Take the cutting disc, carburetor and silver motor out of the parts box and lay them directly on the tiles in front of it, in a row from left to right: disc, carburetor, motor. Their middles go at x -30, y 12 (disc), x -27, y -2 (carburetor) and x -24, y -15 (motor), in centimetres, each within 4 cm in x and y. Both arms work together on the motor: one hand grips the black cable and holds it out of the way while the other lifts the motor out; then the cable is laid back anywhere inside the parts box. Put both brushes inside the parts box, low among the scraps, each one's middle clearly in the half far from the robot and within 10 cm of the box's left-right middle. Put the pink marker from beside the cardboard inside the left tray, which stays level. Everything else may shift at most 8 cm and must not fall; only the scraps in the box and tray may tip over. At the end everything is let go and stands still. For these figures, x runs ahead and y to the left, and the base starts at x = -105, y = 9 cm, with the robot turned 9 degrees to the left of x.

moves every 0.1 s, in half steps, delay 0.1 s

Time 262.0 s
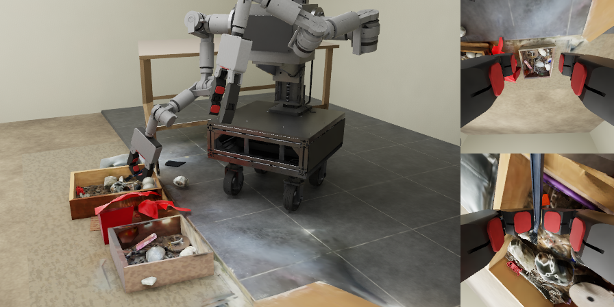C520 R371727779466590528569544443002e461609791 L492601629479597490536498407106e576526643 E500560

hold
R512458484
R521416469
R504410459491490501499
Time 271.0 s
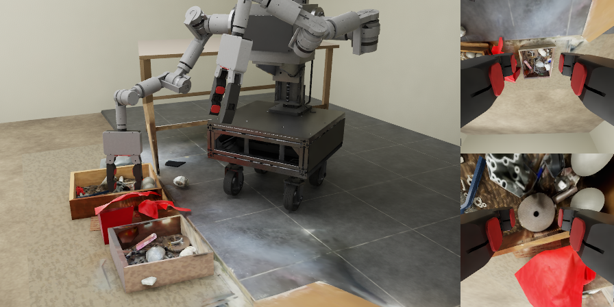C520 R371718723500599489600500500106e423596779 L492601629479597490536498407106e576526643 E500559

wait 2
R500502500
R501504497
R501506497
R502506499
R500506500
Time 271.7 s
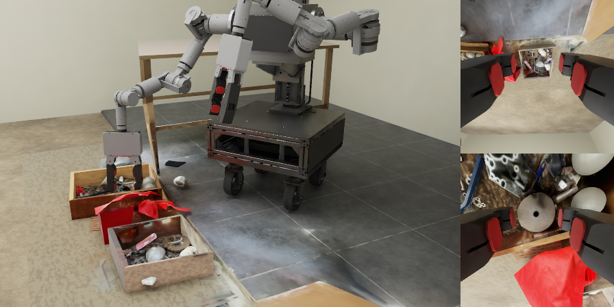C520 R371719722500599489600500500106e423596779 L492601629479597490536498407106e576526643 E500559

R500506500
R502508499
R502506499
R502506499
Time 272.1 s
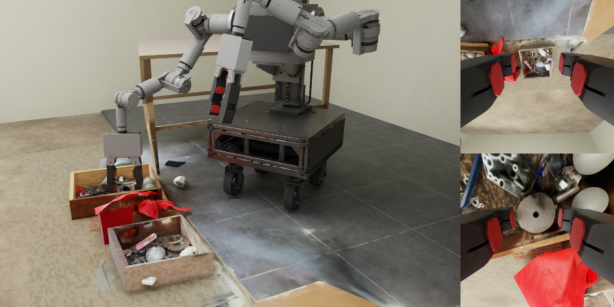C520 R371721722500599489600500500106e423596778 L492601629479597490536498407106e576526643 E500559

R500504500
R500506500
R499506498
R499506498
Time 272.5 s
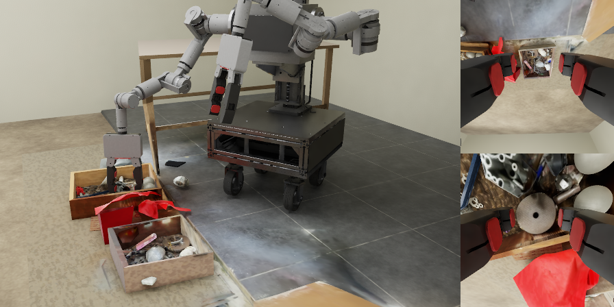C520 R371722722500599490600500500106e423596778 L492601629479597490536498407106e576526643 E500559

R501506497
R502504499
R502504499
R500506500
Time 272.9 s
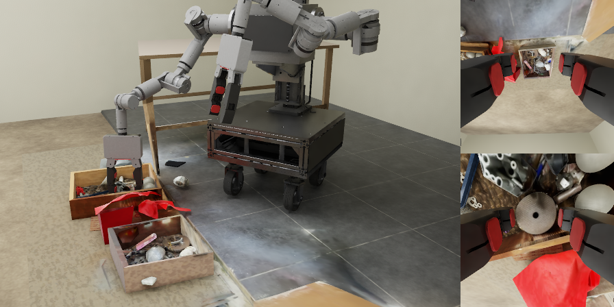C520 R371723722500599489600500500106e423596777 L492601629479597490536498407106e576526643 E500559

R500506500
R502506499
R501504497
R500506500
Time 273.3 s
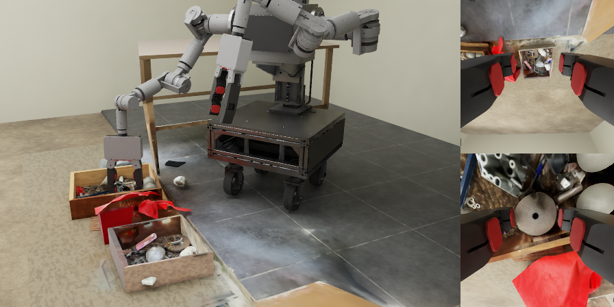C520 R371724722500599490600500500106e423595777 L492601629479597490536498407106e576526643 E500559

R500506500
R500506500
R500506500
R500504500
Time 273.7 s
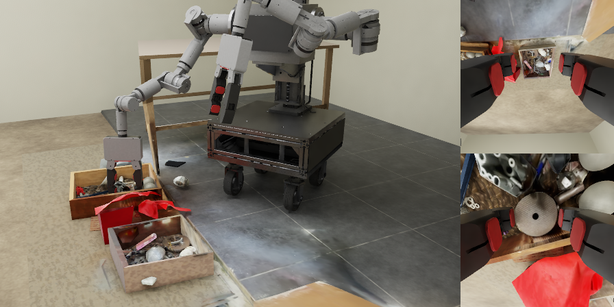C520 R371725722500599489600500500106e423595776 L492601629479597490536498407106e576526643 E500559

hold
hold
hold
hold
R502500499499500498460
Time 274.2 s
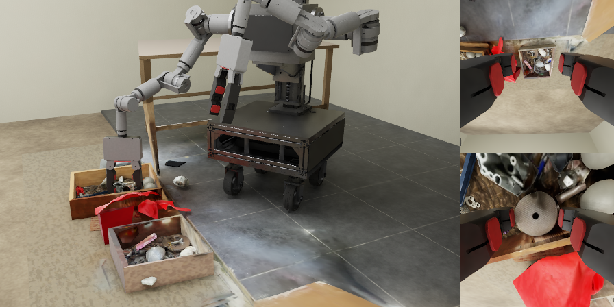C520 R371725721500599489600500500106e422595776 L492601629479597490536498407106e576526643 E500559

R501500497499500498460
R500500500500500500460
R501500502500500500460
R500500500500500500460
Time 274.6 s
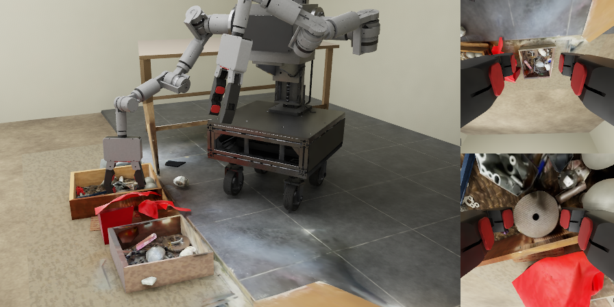C520 R371726721500599489600500501084e422595776 L492601629479597490536498407106e576526643 E500559

R499500498500500500460
R500460500
R502420499
R515416498498496504490
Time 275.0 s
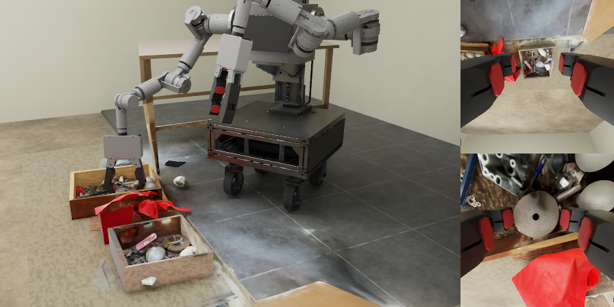C520 R372721722501599490600499501084e424596778 L492601629479597490536498407106e576526643 E500560

R528422496495494507490
R539430496495488515490
R549438497493482520490
R556438493490480522490
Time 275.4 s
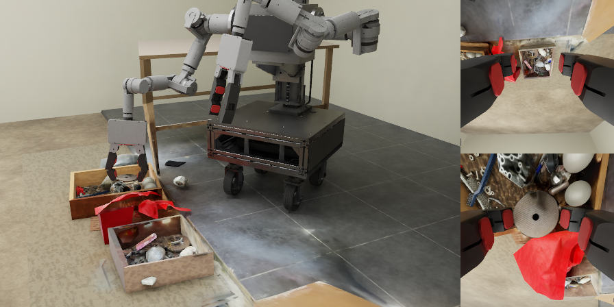C520 R376702719492598484599509507084e431601788 L492601629479597490536498407106e576526643 E500560

R559438494489480520490
R558436492489482520490
R558436492490482522490
R535464496494490513490
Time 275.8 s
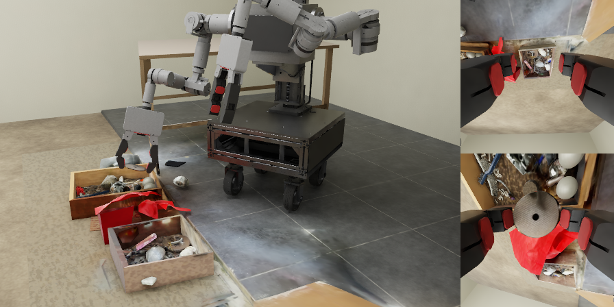C520 R388688716479594474594527520084e444606801 L492601629479597490536498407106e576526643 E500560

R510492501
R502502499
hold
hold
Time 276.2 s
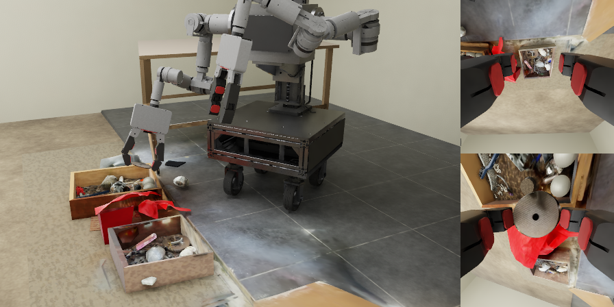C520 R393687717478593472593529523084e449606806 L492601629479597490536498407106e576526643 E500560

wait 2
R515504489502494499490e496500493
R553522460503482494490e494500481
R606542428504468491490e492500466
R652556410506456487490e491500452
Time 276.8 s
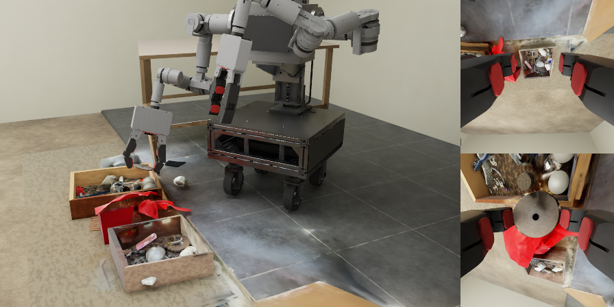C520 R400690712482594472591527531084e448606803 L492601629479597490536498407106e576526643 E500560

R681566414510446485490e488498440
R691570431514442488490e488494431
R684572459515442489490e490490430
R662570485517444493490e492488431
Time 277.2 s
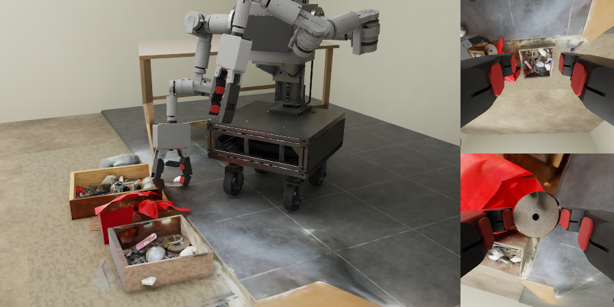C520 R439705696502597477573514567084e446605790 L492601629479597490536498407106e576526643 E500560

R630568509517450497490e493484432
R591560522517458502490e496484440
R557550527515466503490e498484448
R529536523511476503490e499488462
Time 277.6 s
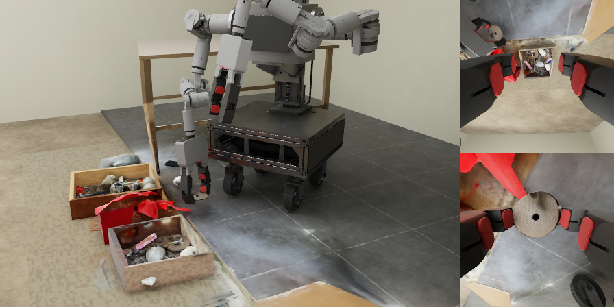C520 R464719698509599492545503589084e444603777 L492601629479597490536498407106e576526643 E500559

R513520515506486503490e500492479
R505506504501494502490e499496491
hold
hold
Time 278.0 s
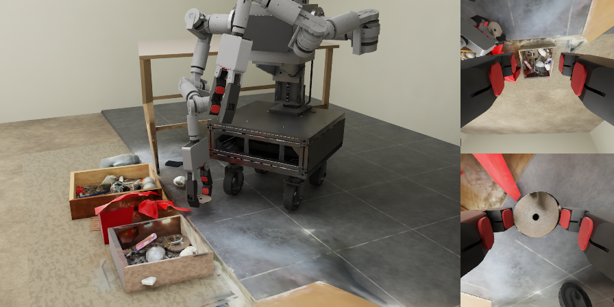C520 R466723701508600497537500593084e444601772 L492601629479597490536498407106e576526643 E500559

hold
hold
R500512500
R498524501
R498526501
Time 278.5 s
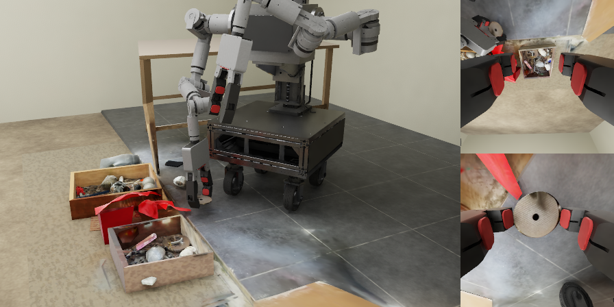C520 R466724700508600496537500593084e445601772 L492601629479597490536498407106e576526643 E500559

R500526500
R502520499
R503518501
R502518499
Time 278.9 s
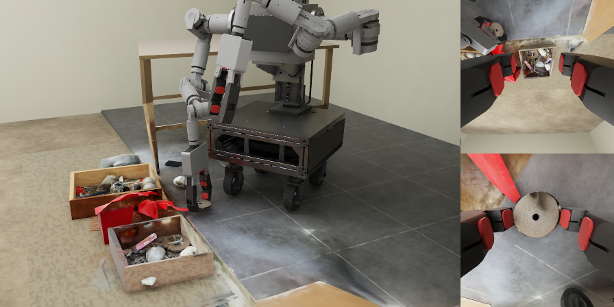C520 R465729701508600497537500593084e445601771 L492601629479597490536498407106e576526643 E500559

R502508499502500499533
R502500499502500499533
R501500497500500500533
hold
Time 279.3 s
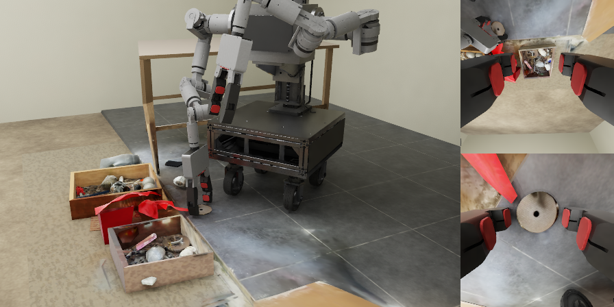C520 R466731701508600498537499593106e446601770 L492601629479597490536498407106e576526643 E500559

hold
hold
R496454498
R491412496
R469410490501488502500
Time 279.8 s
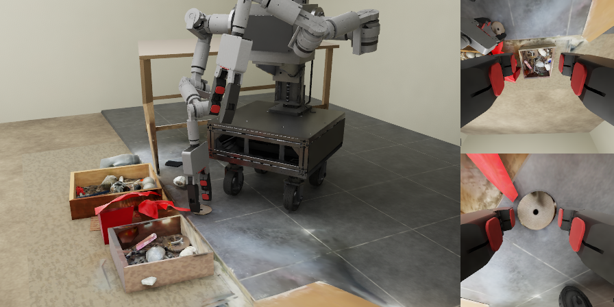C520 R467725701509600498537499593106e444601770 L492601629479597490536498407106e576526643 E500559

R453420486501474502500
R442422480499468503500
R439420475499468503500
R437420474501470502500
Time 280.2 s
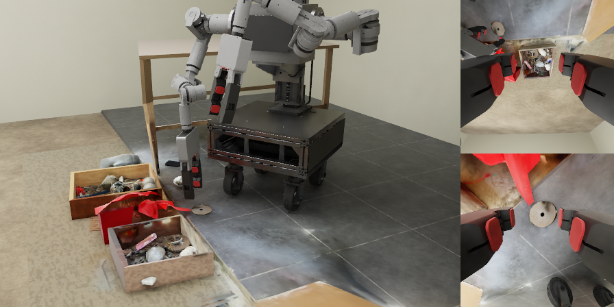C520 R457707697508600499518500598106e436596767 L492601629479597490536498407106e576526643 E500559

R436420477500470500500
R436420477498468501500
R436422477499468503500
R463456484501484502500
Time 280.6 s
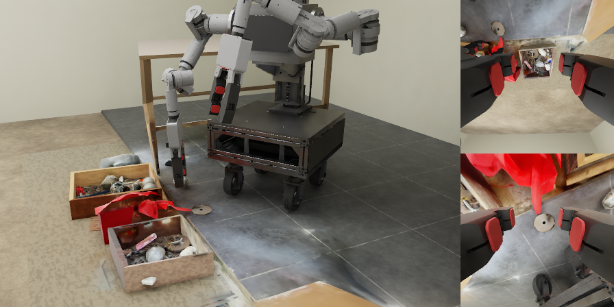C520 R444690692507600500494500600106e427589760 L492601629479597490536498407106e576526643 E500560

R492486493
hold
hold
hold
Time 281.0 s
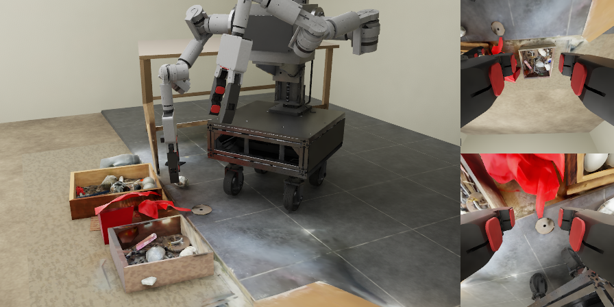C520 R439685689506600500490501600106e423585758 L492601629479597490536498407106e576526643 E500559

R491506505500498500500e492498507
R469522518500492500500e477496520
R441540538501488497500e457492538
R413554561501486497500e441484557
R393560579502484499500e432478571
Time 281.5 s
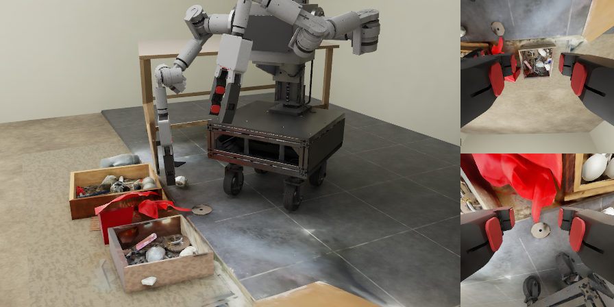C520 R431691694507600500483501599106e418584763 L492601629479597490536498407106e576526643 E500559

R378562597502484499500e432470578
R369556609500486500500e435462588
R368546615500490500500e440458589
R376536613498494501500e453456582
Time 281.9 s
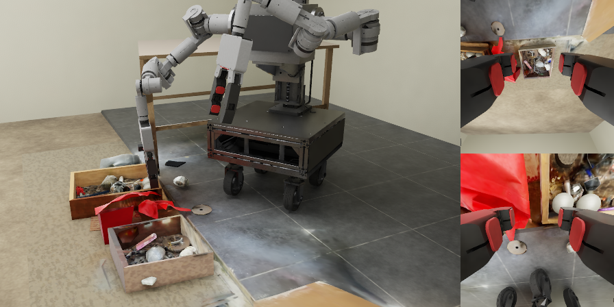C520 R405704716507600502471500596106e404577780 L492601629479597490536498407106e576526643 E500559

R390524602498496504500e462458575
R411514581e474466556
R447506549499498503500e487480533
R482500517e496492516
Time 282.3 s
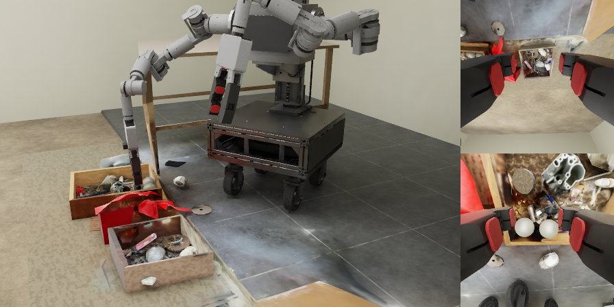C520 R383709737505600502470500595106e397570794 L492601629479597490536498407106e576526643 E500559

hold
hold
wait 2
R500502500500500500479
R502506499500502500479
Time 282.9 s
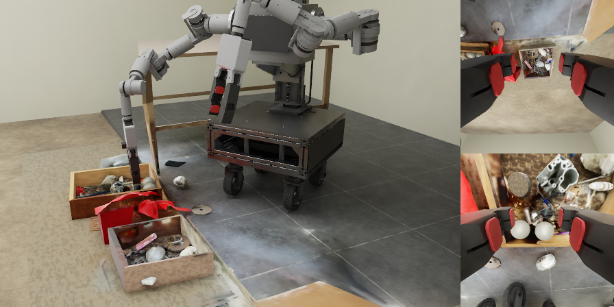C520 R382709738504600502469500595095e396569796 L492601629479597490536498407106e576526643 E500559

R502506499
R502506499499500498508
R502506499
R502506499
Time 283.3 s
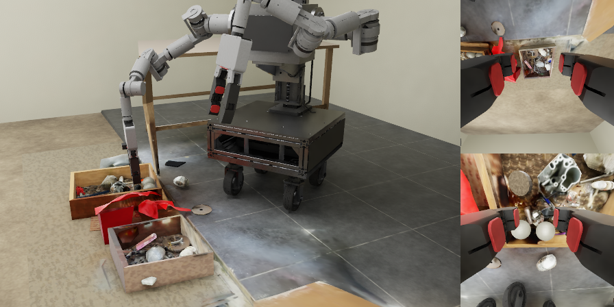C520 R382710738505600501469500595084e397570795 L492601629479597490536498407106e576526643 E500559

R502506499502500499483
R502506499502502499486
R503506498499502498507
R502506499
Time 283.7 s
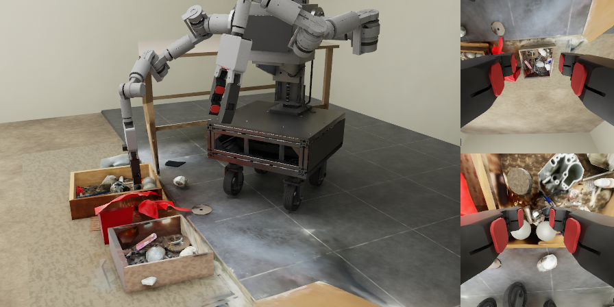C520 R383712738506600502470500595068e397570794 L492601629479597490536498407106e576526643 E500559

R502506499
R502508499
R502508499502500499490
R502506499502500499477
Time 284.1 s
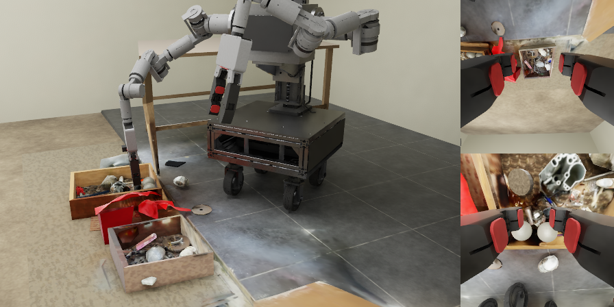C520 R383713737506600501470501595061e397571793 L492601629479597490536498407106e576526643 E500559

R502506499
R502506499
R502506499499502498509
R503506501
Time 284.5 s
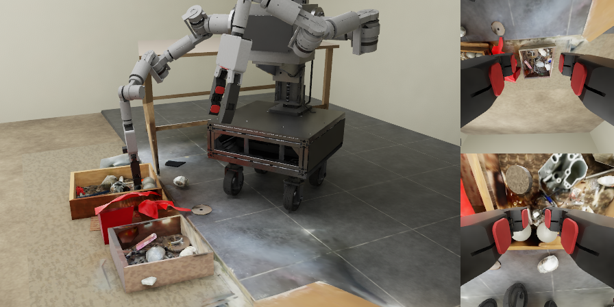C520 R383714737507600502470500595049e398572792 L492601629479597490536498407106e576526643 E500559

R502506499502500499480
R502506499502500499484
R503506498499500498506
R502506499499500498515
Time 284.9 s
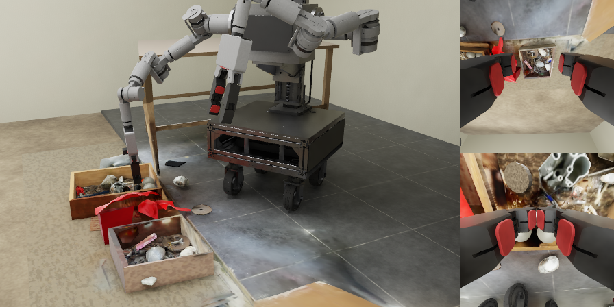C520 R384716737508600502470500596019e399573790 L492601629479597490536498407106e576526643 E500559

R502506499502500499509
R503506501
R503506498
R502506499
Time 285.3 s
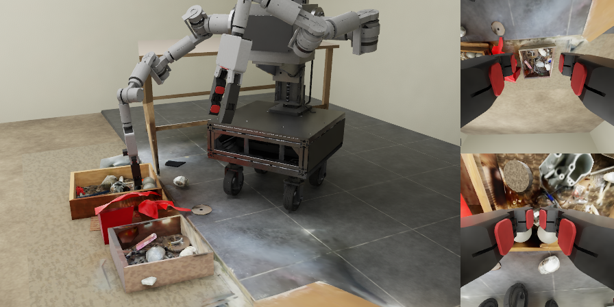C520 R384717737509600503471500596019e399573789 L492601629479597490536498407106e576526643 E500559

R502506499499502498508
R501508502499502498514
R502508499500500500510
R502506499
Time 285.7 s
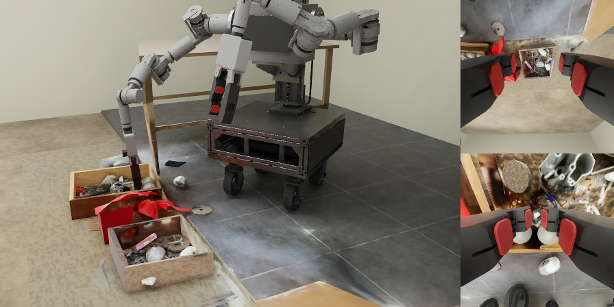C520 R384718737509600502471500596031e400574788 L492601629479597490536498407106e576526643 E500559

R502506499502502499500
R502506499
R502504499499500498509
R502506499499500498514
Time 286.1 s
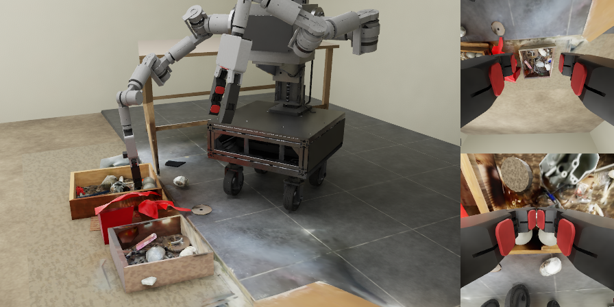C520 R385720737510599503472500596020e401575787 L492601629479597490536498407106e576526643 E500559

R502508499500500500508
R503506498
R502506499501502497500
R502506499501502497506
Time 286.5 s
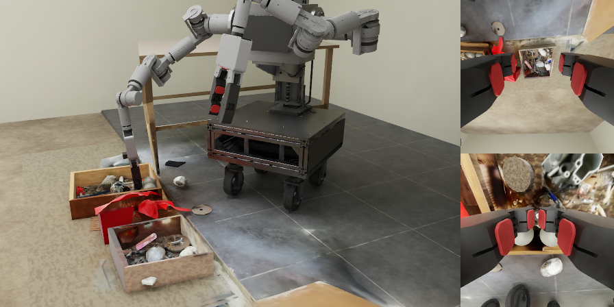C520 R385721736510599502472501596014e401575786 L492601629479597490536498407106e576526643 E500559

R503506498500500500514
R502506499
R500506500
R500500500
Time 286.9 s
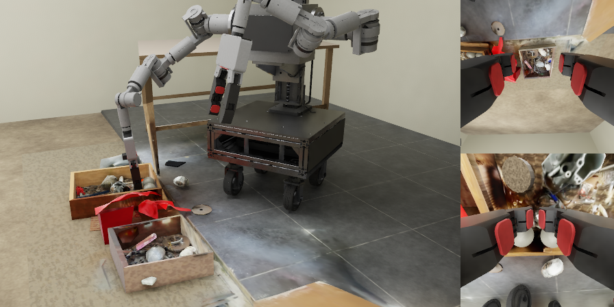C520 R385722735511599502473501596025e402576784 L492601629479597490536498407106e576526643 E500559

R500500500
R501500502
R500498500
R500496500
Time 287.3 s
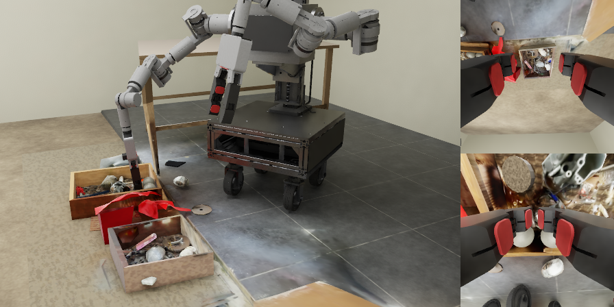C520 R385722735511599502473501596027e402576784 L492601629479597490536498407106e576526643 E500559

R501496502
hold
hold
R498500501500500500505
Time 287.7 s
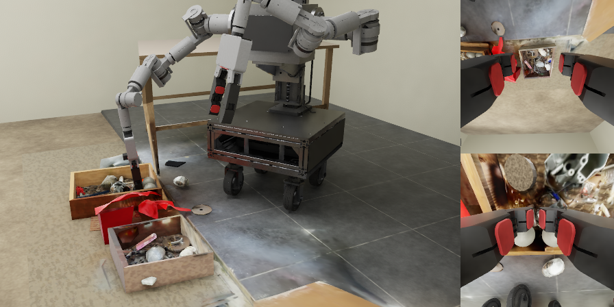C520 R386721735511599502472501596020e402576784 L492601629479597490536498407106e576526643 E500559

R498500501500500500509
hold
hold
hold
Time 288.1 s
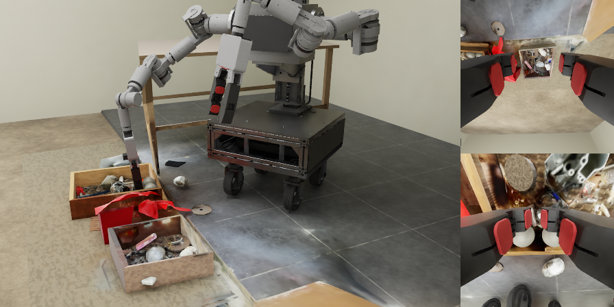C520 R386721735511599502472501596023e402576784 L492601629479597490536498407106e576526643 E500559

R500498500500500500506
R500498500500500500515
R500500500500500500507
hold
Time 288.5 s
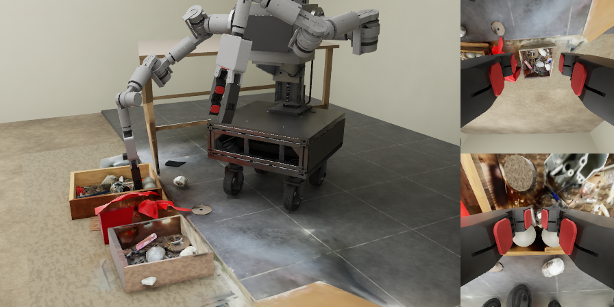C520 R386721735511599502472501596030e402576784 L492601629479597490536498407106e576526643 E500559

hold
R500498500500500500506
R500500500500500500515
R500500500500500500508
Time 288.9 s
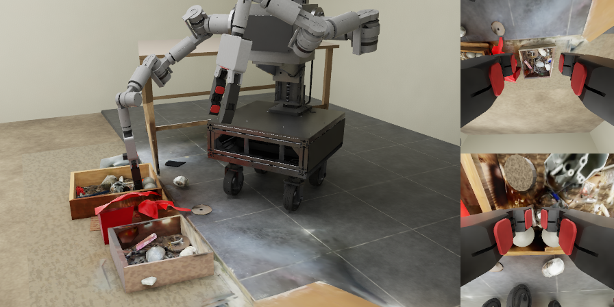C520 R386721735511599502472501596030e402576784 L492601629479597490536498407106e576526643 E500559

hold
hold
hold
R500500500500500500511
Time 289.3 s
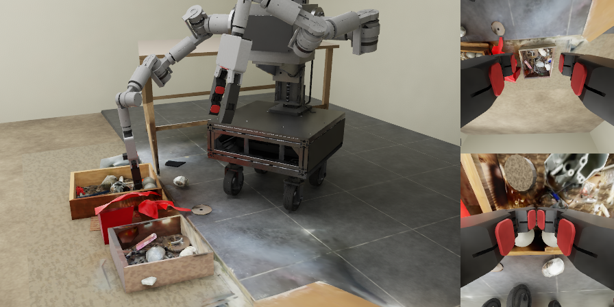C520 R386721735511599502472501596015e402576784 L492601629479597490536498407106e576526643 E500559

R500500500500500500510
hold
hold
hold
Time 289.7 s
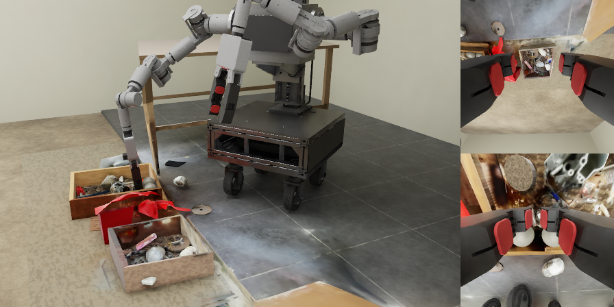C520 R386721735511599502472501596021e402576784 L492601629479597490536498407106e576526643 E500559

R500500500500500500509
R500500500500500500516
hold
hold
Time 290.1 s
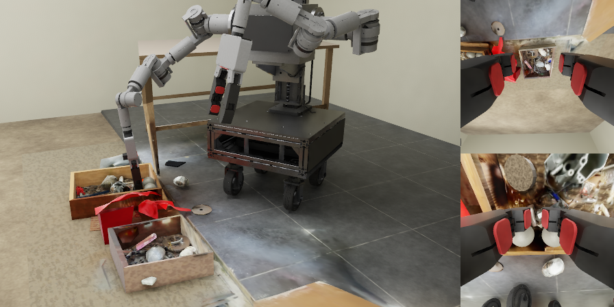C520 R386721735511599502472501596029e402576784 L492601629479597490536498407106e576526643 E500559

hold
R500500500500500500510
R500500500500500500510
hold
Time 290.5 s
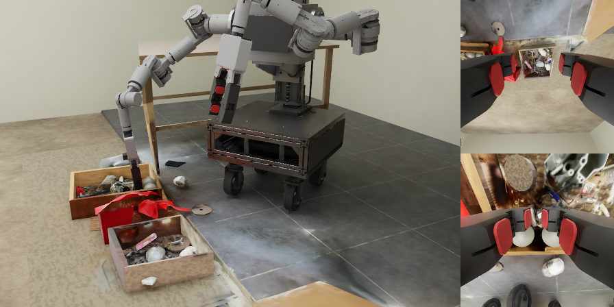C520 R386721735511599502472501596032e402576784 L492601629479597490536498407106e576526643 E500559

hold
hold
R500498500500500500509
R500498500500500500513
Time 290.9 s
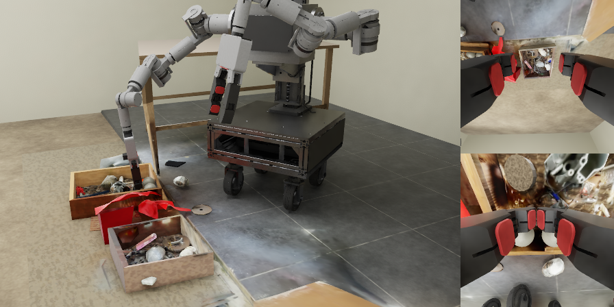C520 R386721735511599502472501596021e402576784 L492601629479597490536498407106e576526643 E500559

hold
hold
hold
R500500500500500500506
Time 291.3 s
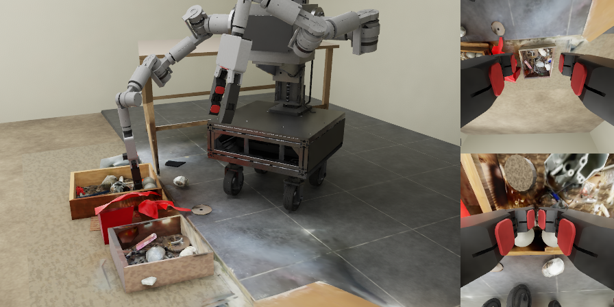C520 R386721735511599502472501596014e402576784 L492601629479597490536498407106e576526643 E500559

R500500500500500500513
R500500500500500500509
R500502500500502500494
R501504502
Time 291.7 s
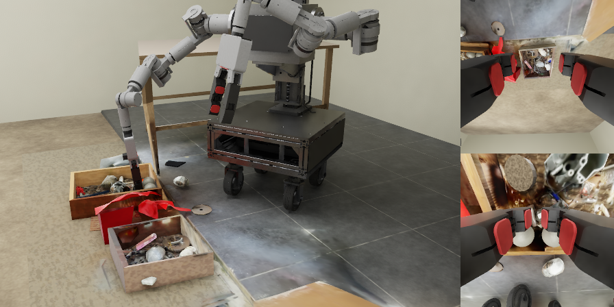C520 R386721735511599502472501596026e402576784 L492601629479597490536498407106e576526643 E500559

R501506502
R499504503502500499508
R498504501502500499508
R502506499
